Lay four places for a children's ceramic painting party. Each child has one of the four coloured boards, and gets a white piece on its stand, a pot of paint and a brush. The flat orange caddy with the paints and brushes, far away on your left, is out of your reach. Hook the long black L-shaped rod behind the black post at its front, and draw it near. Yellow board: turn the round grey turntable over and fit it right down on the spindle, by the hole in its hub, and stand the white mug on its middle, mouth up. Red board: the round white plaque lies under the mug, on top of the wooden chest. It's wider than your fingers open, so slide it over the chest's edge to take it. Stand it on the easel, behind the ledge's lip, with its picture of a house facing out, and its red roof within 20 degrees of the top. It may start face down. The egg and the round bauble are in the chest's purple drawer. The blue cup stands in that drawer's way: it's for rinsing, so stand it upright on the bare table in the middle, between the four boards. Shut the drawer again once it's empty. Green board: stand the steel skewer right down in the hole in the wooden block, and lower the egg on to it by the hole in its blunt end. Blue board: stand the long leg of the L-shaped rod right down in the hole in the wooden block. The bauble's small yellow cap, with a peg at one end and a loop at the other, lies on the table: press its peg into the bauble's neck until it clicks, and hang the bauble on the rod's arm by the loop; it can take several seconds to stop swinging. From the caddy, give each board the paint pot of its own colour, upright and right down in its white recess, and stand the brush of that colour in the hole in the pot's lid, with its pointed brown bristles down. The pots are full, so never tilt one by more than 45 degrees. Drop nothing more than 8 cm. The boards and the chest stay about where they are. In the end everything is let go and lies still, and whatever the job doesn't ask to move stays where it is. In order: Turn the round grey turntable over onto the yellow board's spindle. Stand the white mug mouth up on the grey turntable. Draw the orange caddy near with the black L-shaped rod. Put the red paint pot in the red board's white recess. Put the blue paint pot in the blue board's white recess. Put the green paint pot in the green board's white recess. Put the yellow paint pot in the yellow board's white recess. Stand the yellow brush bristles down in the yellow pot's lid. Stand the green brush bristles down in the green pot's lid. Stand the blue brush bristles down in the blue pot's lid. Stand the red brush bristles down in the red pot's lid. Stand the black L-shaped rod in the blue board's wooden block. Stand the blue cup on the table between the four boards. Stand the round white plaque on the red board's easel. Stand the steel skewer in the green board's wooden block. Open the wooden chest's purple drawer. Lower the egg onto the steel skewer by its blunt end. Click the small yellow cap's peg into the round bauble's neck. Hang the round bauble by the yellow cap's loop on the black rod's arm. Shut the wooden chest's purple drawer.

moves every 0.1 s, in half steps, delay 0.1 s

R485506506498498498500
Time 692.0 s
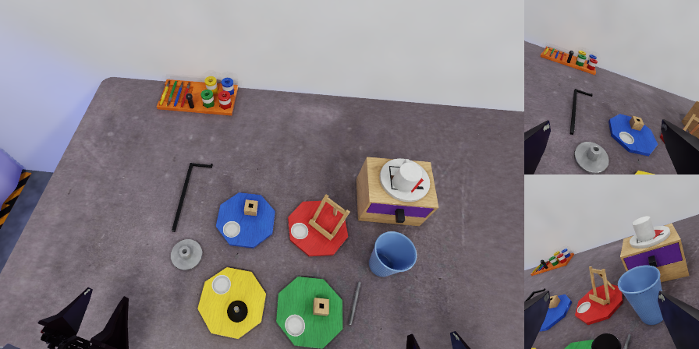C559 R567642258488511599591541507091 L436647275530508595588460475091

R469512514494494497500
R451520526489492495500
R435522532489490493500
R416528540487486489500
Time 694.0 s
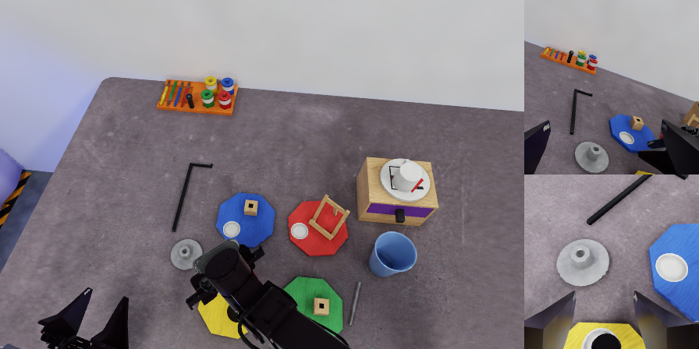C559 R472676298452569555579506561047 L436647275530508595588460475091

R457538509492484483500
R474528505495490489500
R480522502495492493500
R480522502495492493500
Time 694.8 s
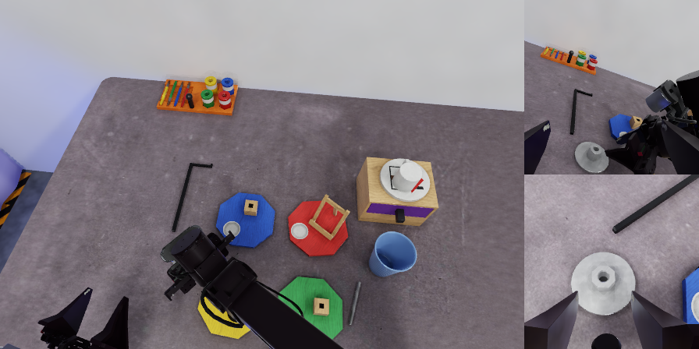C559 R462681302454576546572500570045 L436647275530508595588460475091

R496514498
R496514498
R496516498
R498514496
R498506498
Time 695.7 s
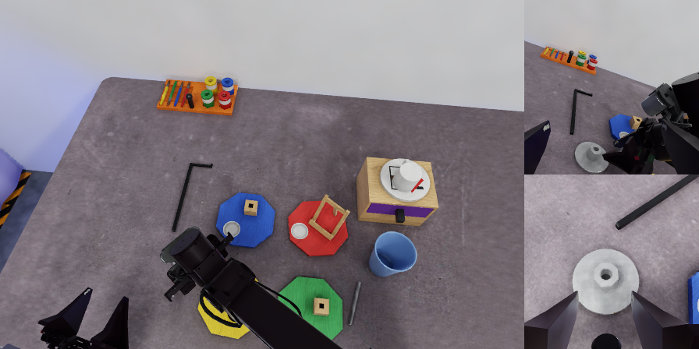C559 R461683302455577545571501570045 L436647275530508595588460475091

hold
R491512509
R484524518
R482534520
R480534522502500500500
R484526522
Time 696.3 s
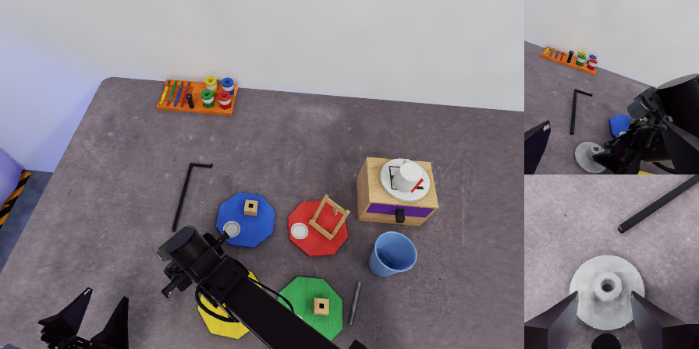C559 R458688305455577545571500571045 L436647275530508595588460475091

R488520519
R493510513502500500470
R499502508502500500470
R502500504502502500483
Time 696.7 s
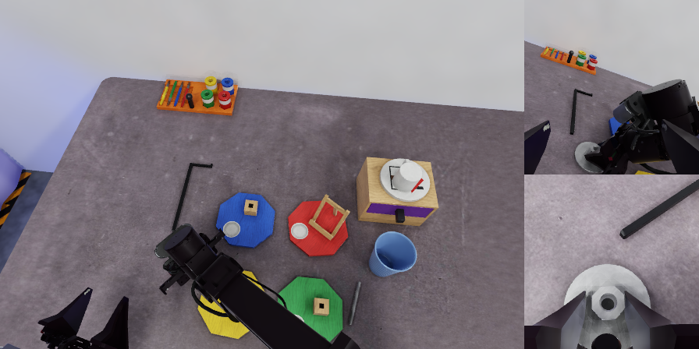C559 R455692307454577545570500571032 L436647275530508595588460475091

R502498504502502500491
R502498504502502500491
R502498502500500500491
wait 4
R504472500499504506490
R506444497497506510490
R509422491488514536490
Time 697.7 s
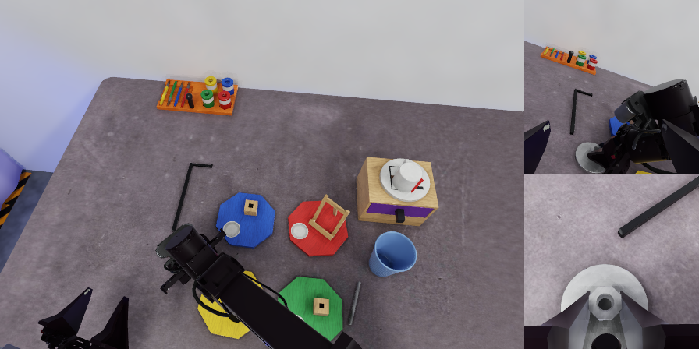C559 R456691307455577545571500571024 L436647275530508595588460475091

R510418483481520559490
R512426481472520572490
R512428483470520576490
R512422481467514578490 L517502508507514505500
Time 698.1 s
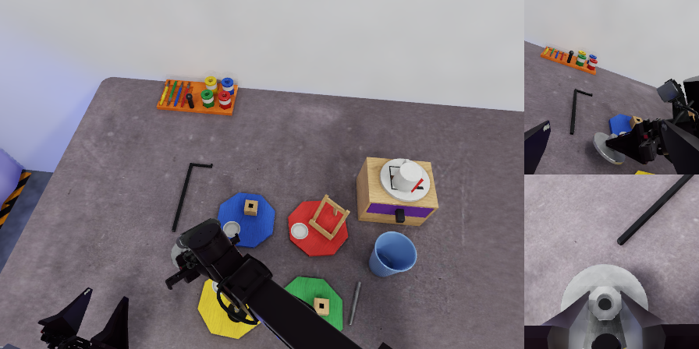C559 R460680304440567543574528561024 L436647275530508595588460475091

R509416477467510580490 L536504514513526509500
R513410474463502579490 L565500523528546517500
R517408472460496577490 L582494527541558522500
R521406469460488573490 L590488528551564526500
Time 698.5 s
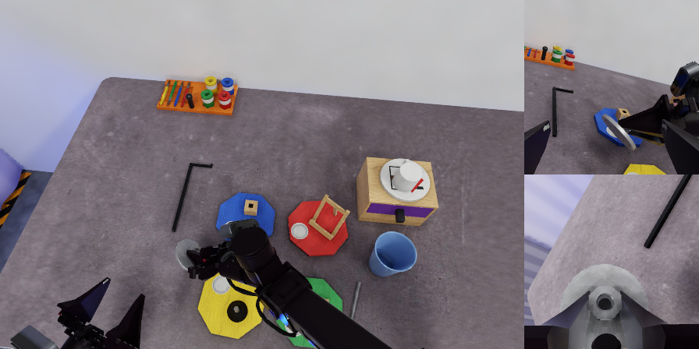C559 R465667300415539535552576540024 L444651279548505588584467456091

R522404467460480569490 L591476524561566527500
R518414468466476554490 L576470517561556521500
R517426470473476541490 L564468513556546518500
R509448477483482526490 L543478505540530512500
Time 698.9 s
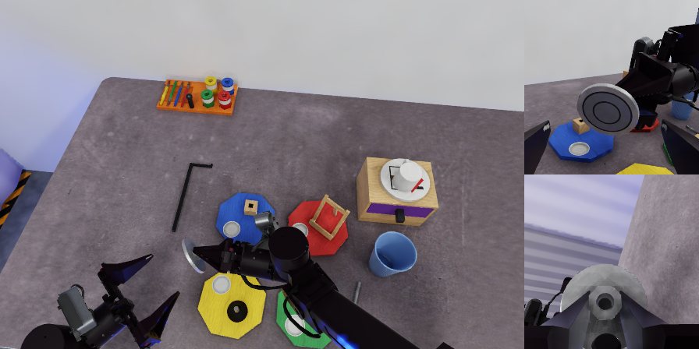C559 R470653295403511521515597520024 L459652285578494563562494422091

R506464483490488515490 L526490501523518507500
R503478488495492509490 L512496499511508505500
R501484492498496504490 L506500499504504502500
R499488494 L504504500
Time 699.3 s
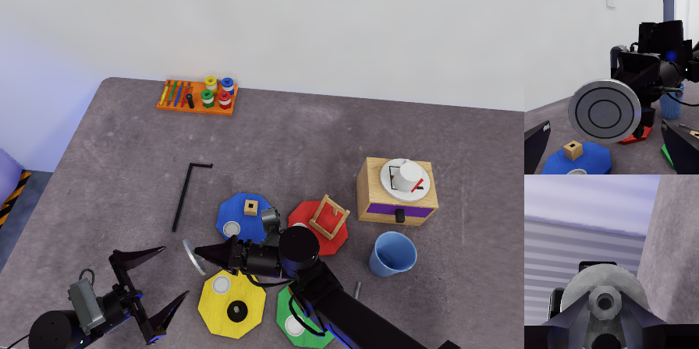C559 R471649293401504514506599513024 L463650286584489553554508416091

R499490494
R500490496
R498490496
R498492496
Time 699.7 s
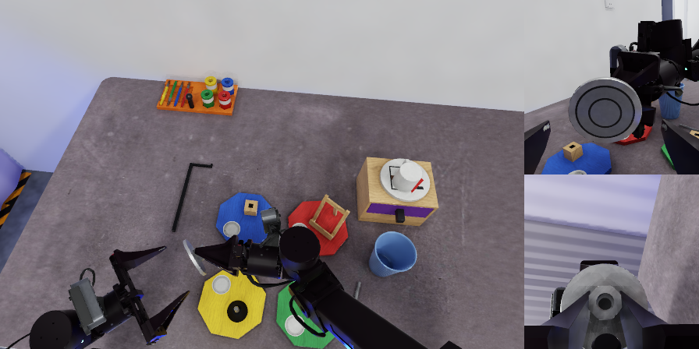C559 R472649293401503514505599513024 L463650286584489552553509416091

R498494496
R498494498
hold
hold
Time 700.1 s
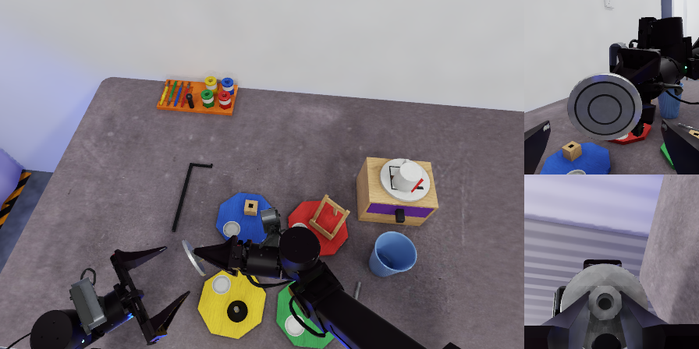C559 R471648293401503514505599514024 L463650286585489552553509416091

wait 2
L520498514
L537498528
L540498534
L536496532
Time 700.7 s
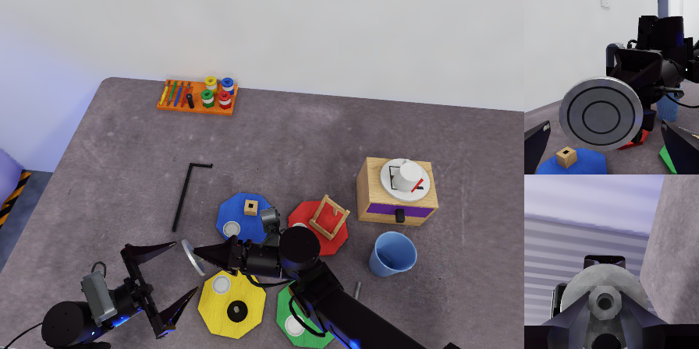C559 R471647293401503514505599514024 L468650288586489550551508415091

L520496520502496500473
L503500510502496500473
L496500504502498500485
L498500500502500500491
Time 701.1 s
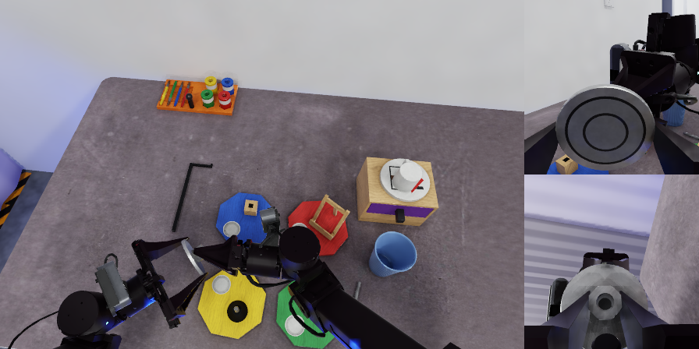C559 R471647292401503514505599514024 L472649292585489552553508415074

L498500500502498500491
L498500500502498502491
hold
hold
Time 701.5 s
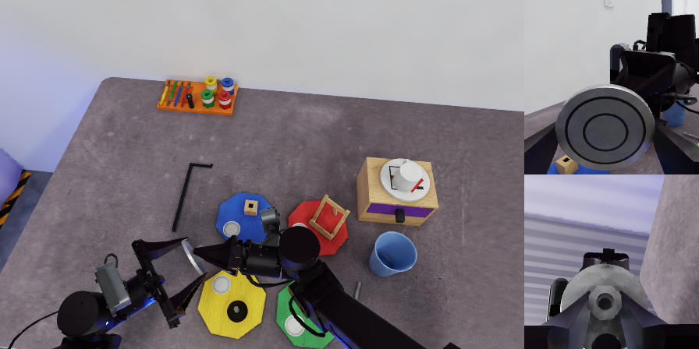C559 R471648292401503514505599515024 L472649292585489552553508415074

hold
hold
R502502500500500500520
R502502500500500500520
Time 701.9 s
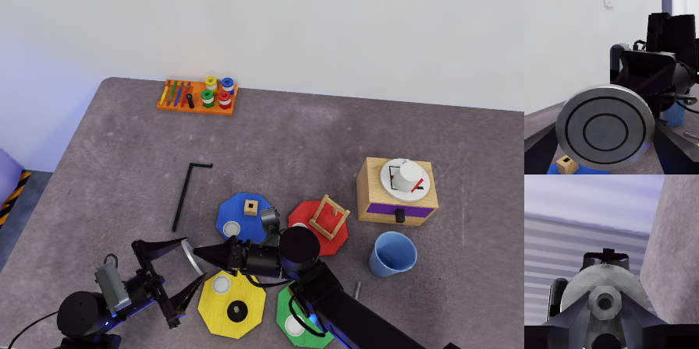C559 R471647292401503514505599514027 L472649291585489552553509415074

R502502500500500500514
L500496502
L500494502
L500496502
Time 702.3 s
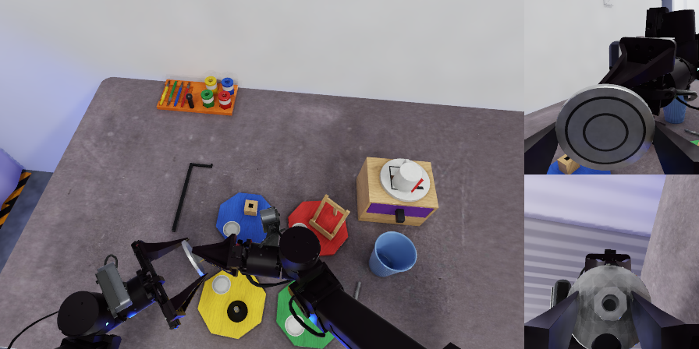C559 R471647292401502514504599514043 L472650291585489552553510416074

L500496502
R528502497 L506504497486498502490
R556500494 L509510493474498505490
R583488507511510495500 L518528484452496518490
R597478517521520492500 L524542479437494527490
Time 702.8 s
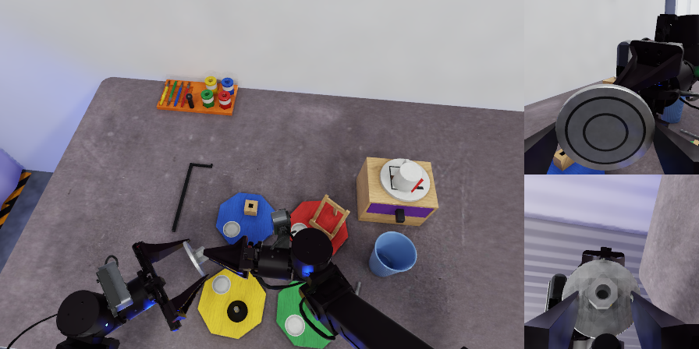C559 R476648291401503513505599513043 L473649291584493553553505416074

R608470530530532482500 L527556473428494542490
R613470541535540476500 L525566469424494553490
R620470549537544470500 L522564463431498562490
R621474551534542464500 L518562460435502568490
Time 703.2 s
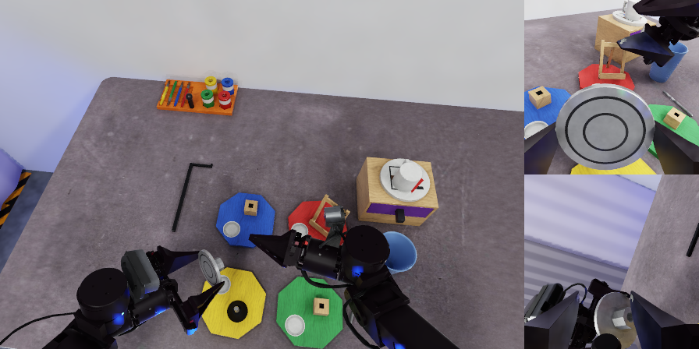C559 R500640298407508536520593531043 L479656286578539549559481422074

R622478548532542460500 L516556460444506573490
R622480548529540456500 L515550458450510574490
R624490548527538453500 L513546458458516577490
R626502550524536449500 L509542459463520579490
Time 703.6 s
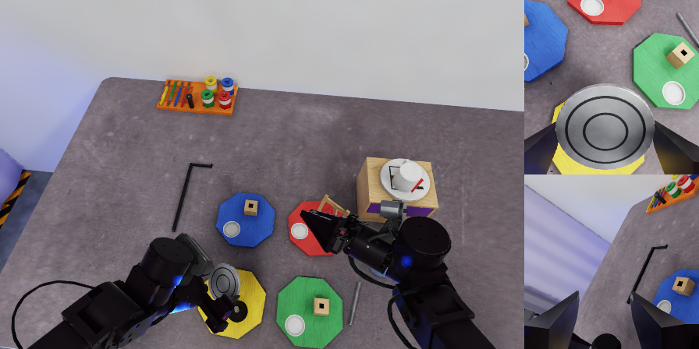C559 R524634307424518562550577539043 L484664281550583525565483426074

R628522548518534446500 L506538461468522576490
R626534546516532444500 L504536463470522574490
R624542544512528442526 L497542472480518553490
R624548546509526441526 L492550479487512532490
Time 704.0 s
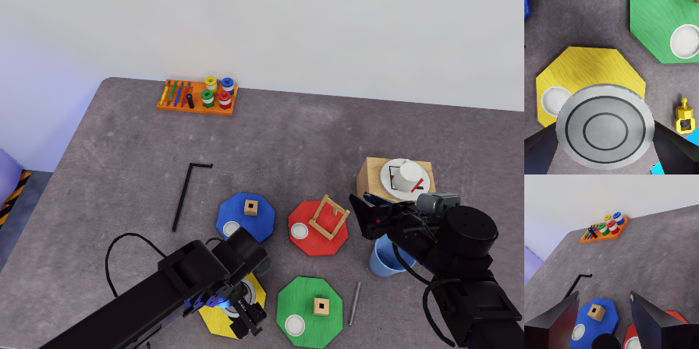C559 R546637315445529578577554534043 L488670276513599505560496420074

R624550544503524441515 L491530489494506515490
R622548545499522440500 L497512494497502506490
R605540536496518448500 L497502494
R588536530495514454500 L497502494
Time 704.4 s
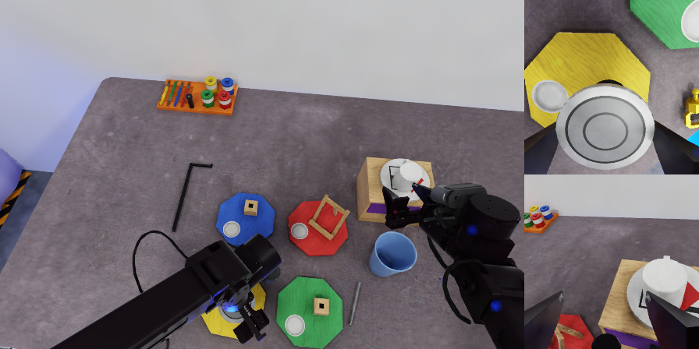C559 R572646325475543586596518520070 L487676274500600500557500418074

R559524519495508470500 L497502494
R538516512496506480500 L497502494
R517508504497502490500 L499500494
R506506503
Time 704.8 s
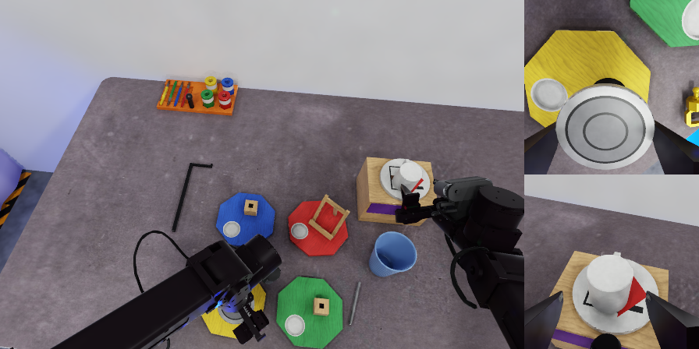C559 R582650328487549586599501515070 L487676274499600500557500418074

R504504502
R502502502
hold
hold
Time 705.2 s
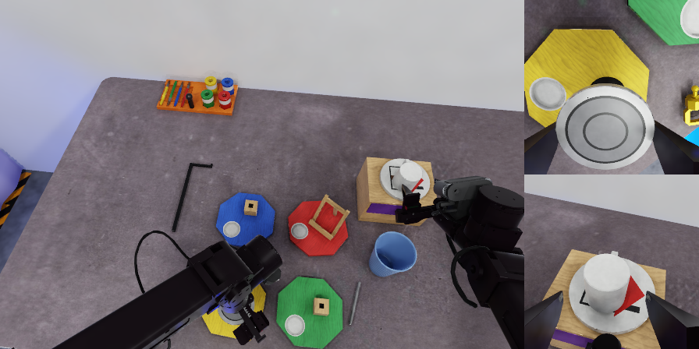C559 R583650328488549586599499515070 L487676274499600499557500417074

hold
hold
hold
hold
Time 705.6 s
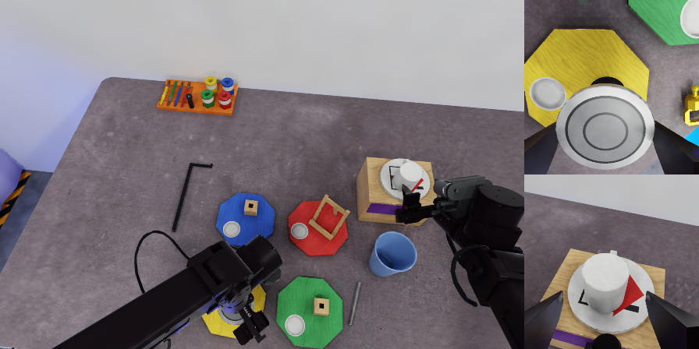C559 R583650328488550586599499514070 L487676274499600499557500418074

L498504500500500498490
L496506498498500496490
L496504498
hold
L500504500
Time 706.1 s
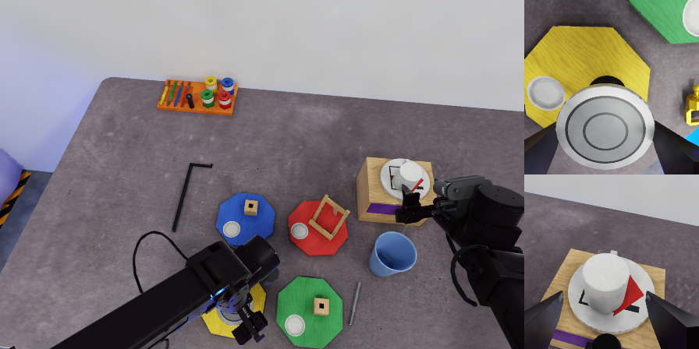C559 R583650328488550586599499514070 L486677273499600498557499418074

L500512500
L500516502
L500516502
L500516502
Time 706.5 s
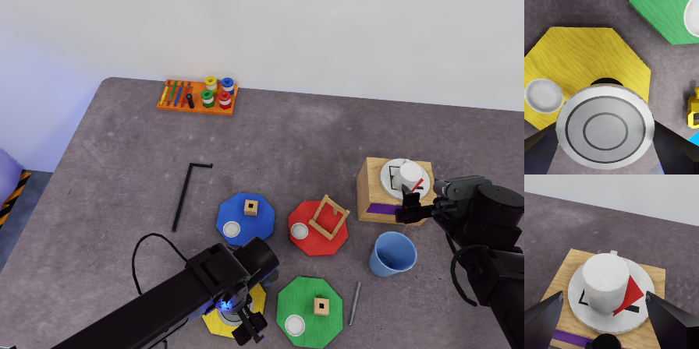C559 R583650328488550586599499514070 L486679273500600499557499418074

L500518500
L500518500
L500518502
L500518502
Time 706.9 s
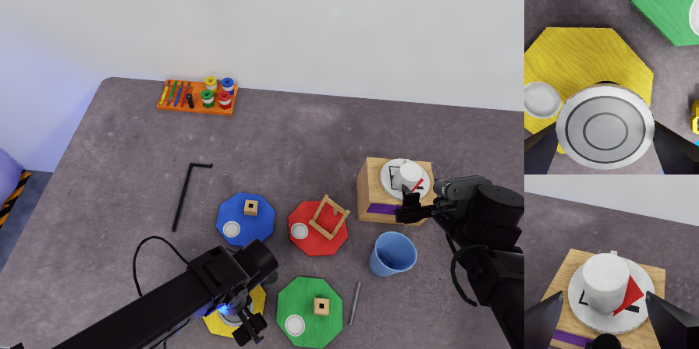C559 R583650328488550586599499514070 L486681273500600499557499418074

L500518500
L500512500
L500506502
hold
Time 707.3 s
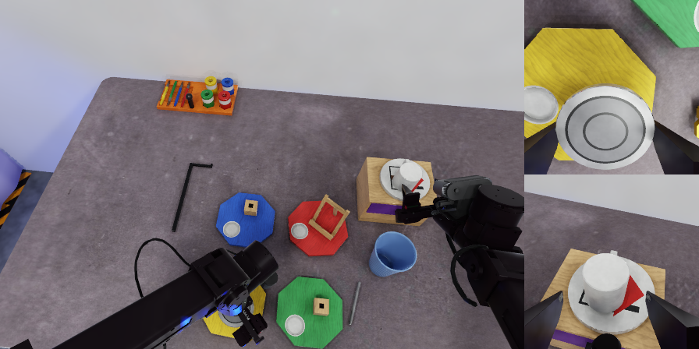C559 R583650328488550586599499514070 L486683273501600499557499418074

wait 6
R498510516
R496518533
R495524541
R495520543
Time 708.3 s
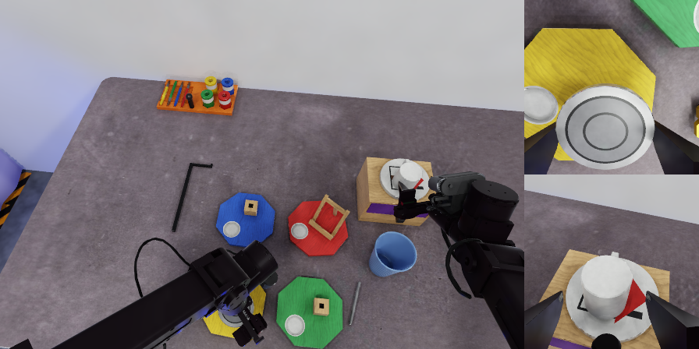C559 R582653331488551585599499515070 L486683273501600498557498418074

R496516539502500502500
R498514532
R500506518502498500468
R499498508502498500468
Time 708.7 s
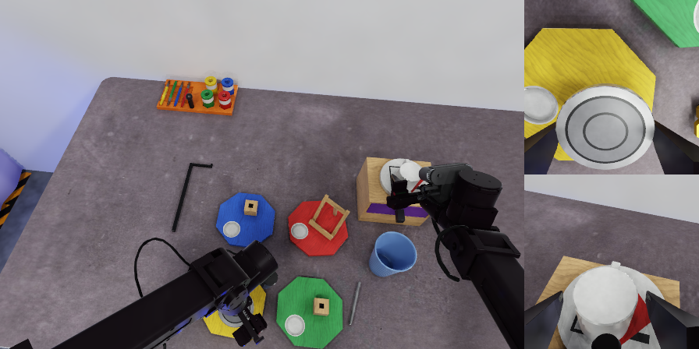C559 R582657338488551585599500514070 L486683273501600498557498418074

R498494504504498500481
R498498502502498500491
R498498502502498500491
R498500500502498500491
hold
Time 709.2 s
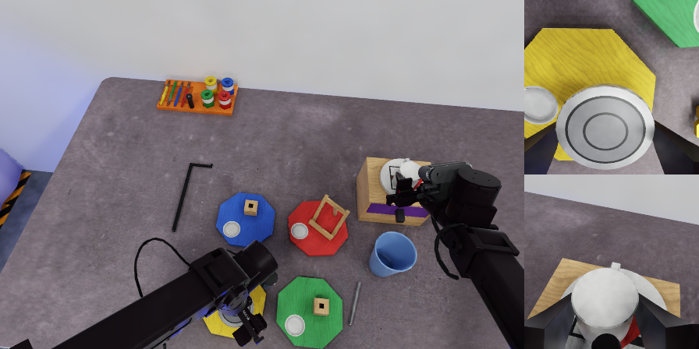C559 R582657339487550586599500515048 L486683273501600498557498418074

hold
hold
hold
R491476493493498507490 L500502500500500500518
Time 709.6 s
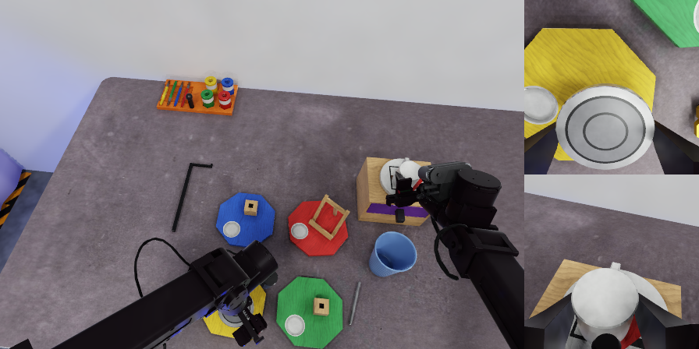C559 R581657339487550586599500515048 L486683273501600498557498418074

R482452486487496512490 L500502500500500500518
R453462461467492532490 L502474502504500498512
R429486440449488548490 L504442502507502495500
R413512425432488560490 L534430514530502477500
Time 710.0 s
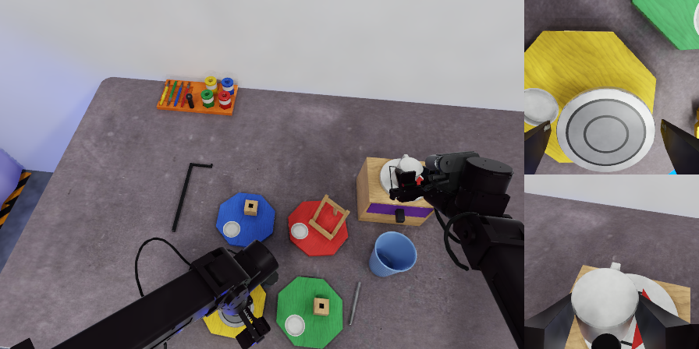C559 R578650337481554582598508518048 L487684274501600499557498418090

R411518422426492561490 L559436523550504462500
R412520419424498559490 L580444535561500449500
R412516417422500557490 L588444544564498442500
R415510421422504553490 L592440548565494434500
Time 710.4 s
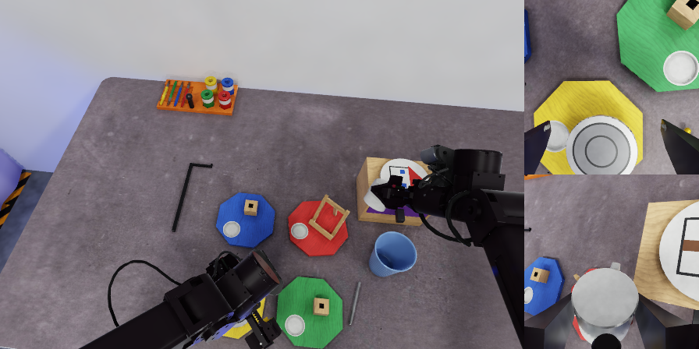C559 R560651323449571549584554508048 L497672278526593528555510417090

R417508421419506551490 L594436548565492430500
R421504424423508547490 L596428547560490427476
R428502430424508543490 L596422547558490423476
R446498448443508531490 L589422542551490422487
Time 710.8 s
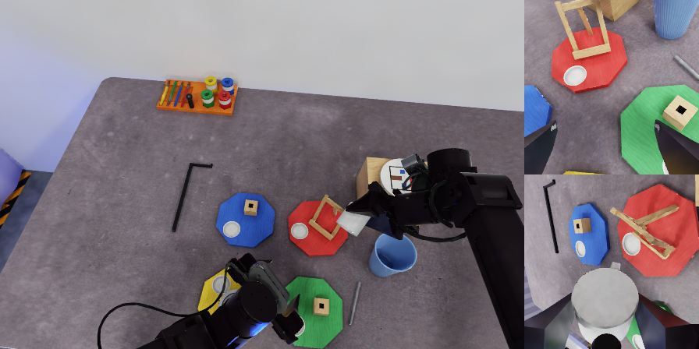C559 R545653311428567518563574474048 L514665286556558559563517424074

R461496462458506521490 L581424537546490422500
R477496474471504513490 L559432527533492436500
R484500480477502509490 L540442518525494451500
R490498487487502506490 L523458509514494468500
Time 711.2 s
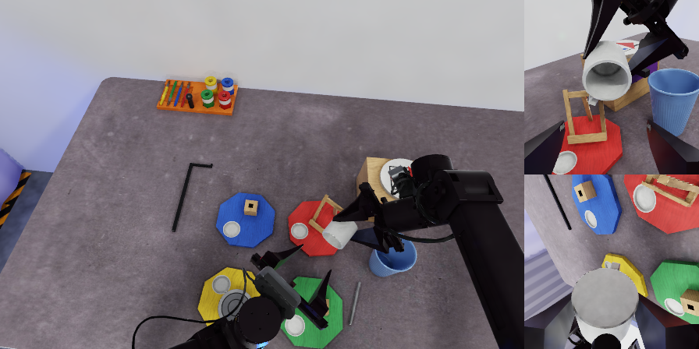C559 R539653305421561505552573455048 L527656292568516572572508431067

R493496491492502503490 L517470506509496477500
R497498492 L508478503504498485500
R497496492 L504486500501500492500
R497494494 L502490500
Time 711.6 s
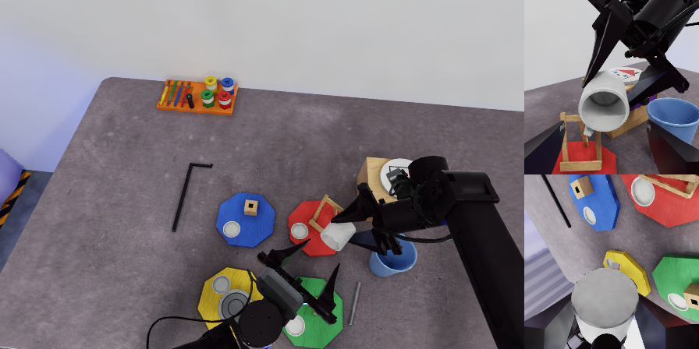C559 R538653305420560504551572452048 L530653293567505574574503432067

R497494494 L502490498
R497494494 L502490498
R498496496 L502492500
L502492500
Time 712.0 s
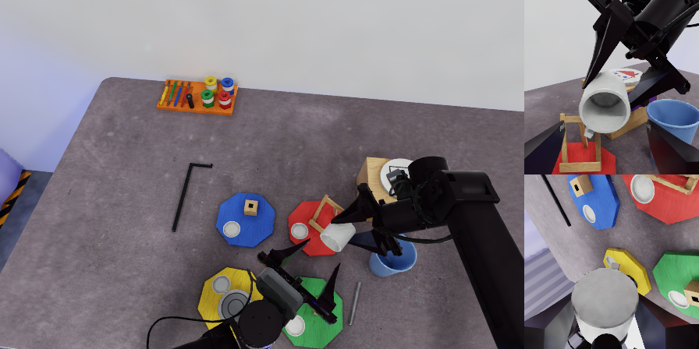C559 R538653304420560503551571452048 L530653293567504574574503432067

L500494498
hold
hold
hold
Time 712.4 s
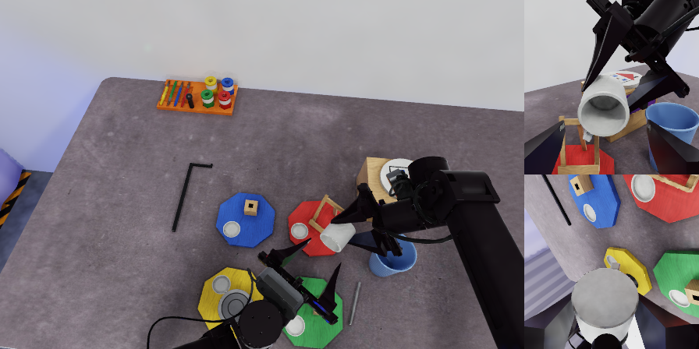C559 R538652304420559503551571451048 L530652293568503574574502432067

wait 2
L512502519
L526504537
L533508545
L532512537
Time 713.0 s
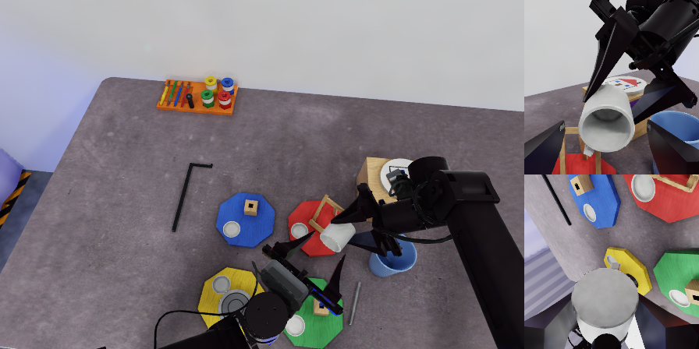C559 R538652304420559503551571451048 L533651298567502574574501433067

L520510520500502502471
L507510507500502502471
L502506504500502502484
L500504504500502502491
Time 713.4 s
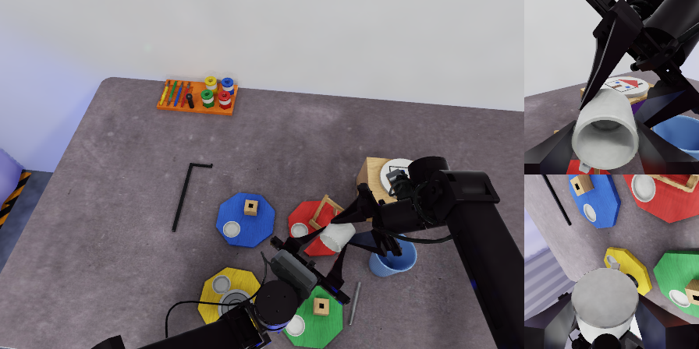C559 R538652304420559503551571451048 L536652301567502574574501433048

L500504504500502502491
L500504504500500502491
L500506502
L500504502
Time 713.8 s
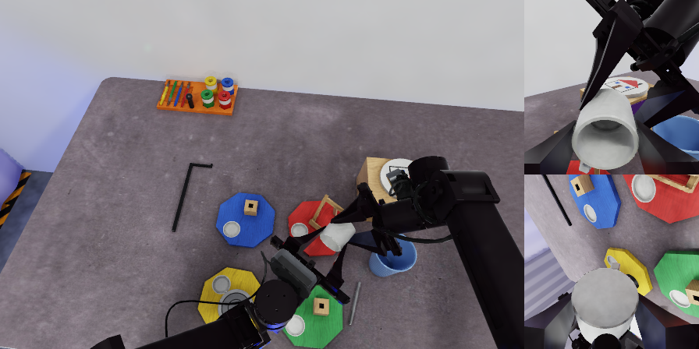C559 R538652304420559504551571451048 L537652301567502574574502432048

L500504502
L500504502
L500504502
L500504500
L500504500
L500504500
L500504500
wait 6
R500500498500498500523
R500500498500498500523
R502500502500500500515
